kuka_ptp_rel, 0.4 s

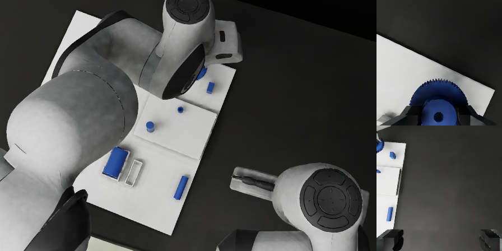R joints 23 -23 -15 -159 -11 143 62, 388 -194 243, 11 0 -99, 0 -100 0, 77. L joints -23 39 4 -104 -6 144 10, 618 38 71, 1 -3 -100, 35 -94 3, 33. Camera 268 -56 1109, 21 6 -98, 28 -96 0

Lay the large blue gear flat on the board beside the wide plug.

R: GRIP(77.6)
L: PTP_REL {A1 0.15, A2 2.09, A3 -0.06, A4 0.62, A5 -0.11, A6 1.28, A7 0.31}
L: GRIP(21.6)
